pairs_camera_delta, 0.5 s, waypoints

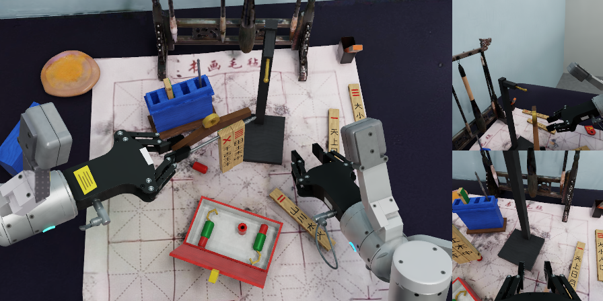R 120 8 759, -34 -54 77, 93 -29 21, 27. L -57 -3 622, 84 -35 41, 50 79 -35, 8. Camera 808, 0 -41 -91

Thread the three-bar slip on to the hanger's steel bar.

R: position x=+52 y=-38 z=+44 rotation rx=-18.4 ry=+7.9 rz=+3.6 grip=+1 | L: position x=+0 y=+0 z=+0 grip=-8
